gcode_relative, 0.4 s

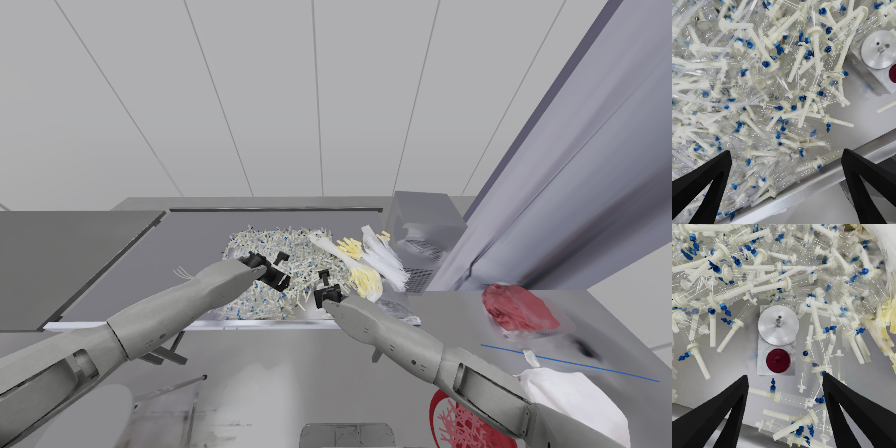R 560 99 98, 55 15 -82, 28 -96 1, 63. L 590 304 152, 27 -15 -95, -50 -87 -1, 89. Base. Camera 156 61 877, 74 0 -67, 0 -100 0

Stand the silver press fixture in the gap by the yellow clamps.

T1 G91 G1 X2.8 Y3.6 Z1.8 A0.0 B-0.9 C0.1 S63.6
T2 G91 G1 X-5.4 Y-2.0 Z-5.8 A-0.4 B1.1 C-0.3 S89.3
